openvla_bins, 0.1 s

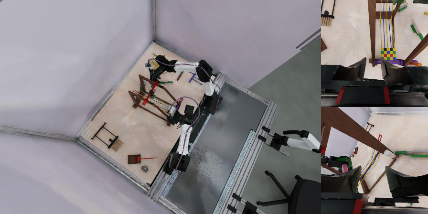R -75 -187 1227, -77 62 16, -21 -48 85, 79. L 64 71 1135, -73 -21 65, 48 -84 27, 46. Camera 1298, 1 -28 -96

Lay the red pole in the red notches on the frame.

128 127 128 128 128 128 228 126 128 130 128 128 128 131
